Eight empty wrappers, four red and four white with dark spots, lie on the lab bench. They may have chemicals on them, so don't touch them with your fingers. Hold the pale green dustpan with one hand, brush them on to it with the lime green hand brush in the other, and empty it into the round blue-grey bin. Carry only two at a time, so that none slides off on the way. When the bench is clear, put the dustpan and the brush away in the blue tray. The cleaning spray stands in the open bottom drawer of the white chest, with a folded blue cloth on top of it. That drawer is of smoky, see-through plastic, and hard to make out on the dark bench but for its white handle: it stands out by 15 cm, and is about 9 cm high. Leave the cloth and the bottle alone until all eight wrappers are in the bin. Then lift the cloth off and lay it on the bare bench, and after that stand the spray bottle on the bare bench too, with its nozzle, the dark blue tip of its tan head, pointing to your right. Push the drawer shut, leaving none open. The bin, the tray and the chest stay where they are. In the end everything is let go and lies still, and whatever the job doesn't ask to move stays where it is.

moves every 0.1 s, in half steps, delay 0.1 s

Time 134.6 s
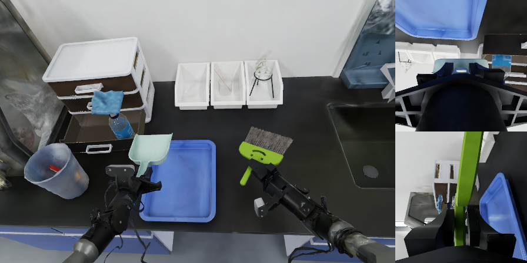C554 R524666335438512578518598498016 L443676339513545588401508510026

R484556471494490476500 L541536515508500505490
R484558467496488474500 L543542515508500505490
R490556475495492478500 L529528510508500505490
R493554478493494480500 L523520509510500505490
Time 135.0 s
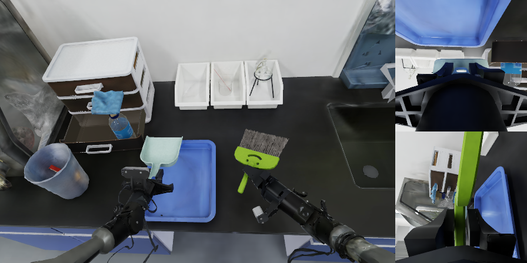C554 R521667331434514574526596505016 L449683341513545588401505512026

R493554482491496483500 L520516507510500503490
R495554484491496483500 L520516505508500501490
R495554484489496485500 L516512503508498501490
R497554486489498485500 L512506503508498501490
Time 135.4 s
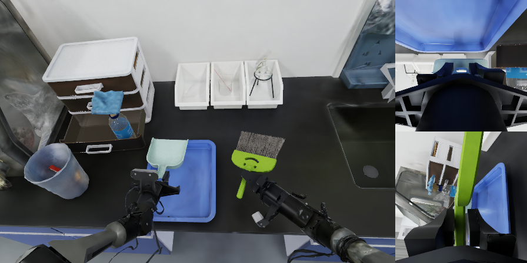C554 R519668328432516571534594511016 L453689342512545588401502512026

R499554488487500487500 L510500503508498499490
R501554492487500489500 L508498503510500499490
R501552492487500489500 L508496503510500499490
R499552492487500489500 L510496503510500499490
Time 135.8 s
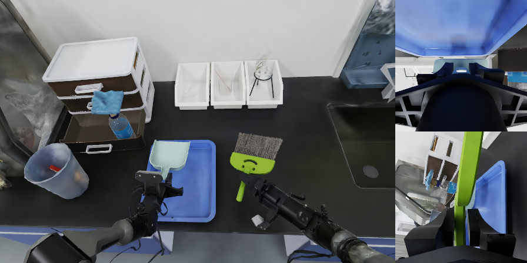C554 R519669327431517570537592513016 L454692342511546588401501511026

R499552492487500489500 L510496501510500501490
R502552494485502491500 L506490502508500499490
R504552496484502493500 L502484502510500497490
R504550498484504493500 L500482502510500497490
